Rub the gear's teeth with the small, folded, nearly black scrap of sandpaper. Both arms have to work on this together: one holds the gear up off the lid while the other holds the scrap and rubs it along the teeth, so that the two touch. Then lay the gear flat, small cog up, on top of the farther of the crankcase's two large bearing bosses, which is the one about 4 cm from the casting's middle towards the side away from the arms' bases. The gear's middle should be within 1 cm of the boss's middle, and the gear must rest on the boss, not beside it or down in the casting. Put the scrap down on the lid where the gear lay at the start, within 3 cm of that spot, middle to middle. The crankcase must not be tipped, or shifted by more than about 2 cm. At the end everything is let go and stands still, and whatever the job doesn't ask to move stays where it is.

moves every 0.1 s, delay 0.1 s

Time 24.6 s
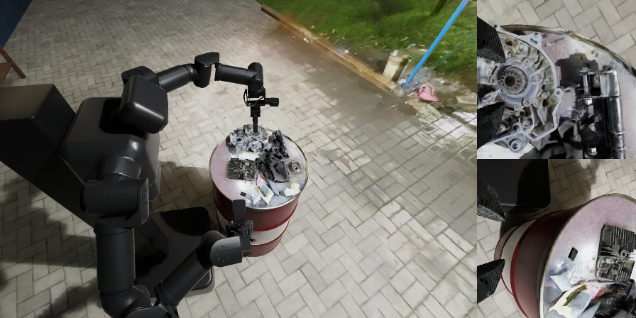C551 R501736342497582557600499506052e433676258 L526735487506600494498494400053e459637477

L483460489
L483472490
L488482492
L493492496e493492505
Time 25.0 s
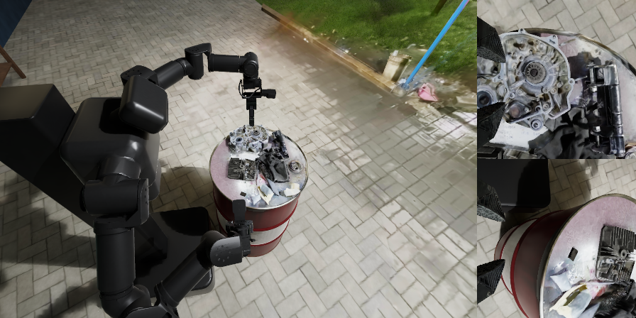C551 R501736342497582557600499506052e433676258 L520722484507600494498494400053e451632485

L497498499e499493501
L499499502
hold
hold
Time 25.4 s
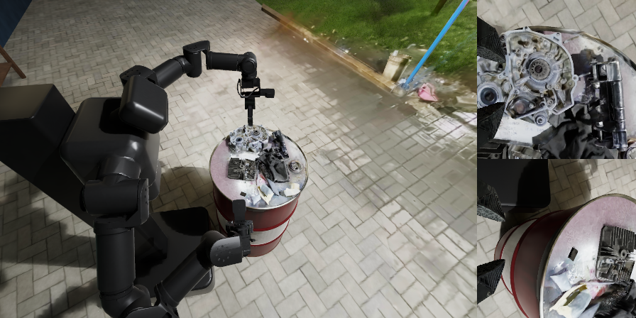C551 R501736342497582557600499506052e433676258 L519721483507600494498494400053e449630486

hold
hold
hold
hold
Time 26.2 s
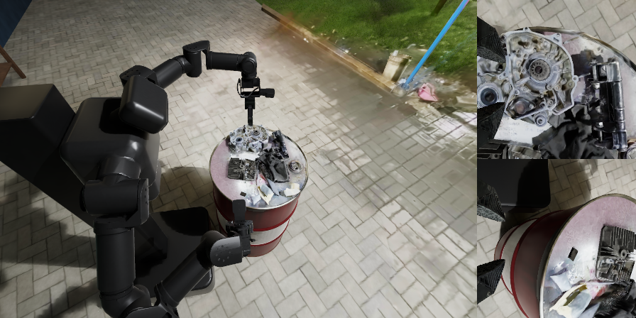C551 R501736342497582557600499506052e433676258 L519721483507600494498494400053e449630486

hold
hold
hold
hold
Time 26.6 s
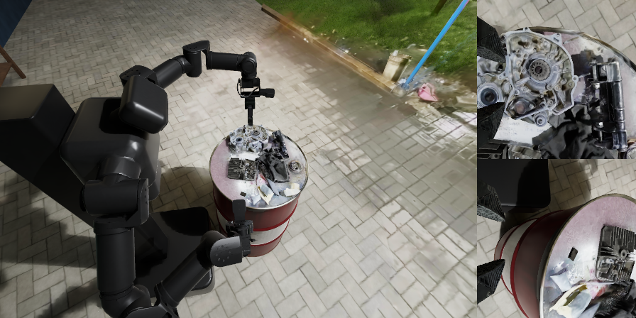C551 R501736342497582557600499506052e433676258 L519721483507600494498494400053e449630486

done
